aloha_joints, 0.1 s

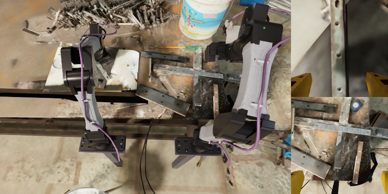R joints -13 77 97 -83 -7 -12, 272 -262 284, 47 2 -88, 2 -100 -1, 93. L joints 6 113 81 -35 -14 -26, 447 306 46, 36 27 -89, 58 -82 -2, 66. Camera -197 25 803, 48 0 -88, 3 -100 1
[0.105, 1.971, 1.411, -0.605, -0.239, -0.456, 0.71, -0.228, 1.337, 1.699, -1.457, -0.125, -0.214, 1.00]

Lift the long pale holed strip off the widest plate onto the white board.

[0.116, 2.010, 1.359, -0.532, -0.198, -0.451, 0.70, -0.228, 1.337, 1.699, -1.457, -0.125, -0.214, 1.00]
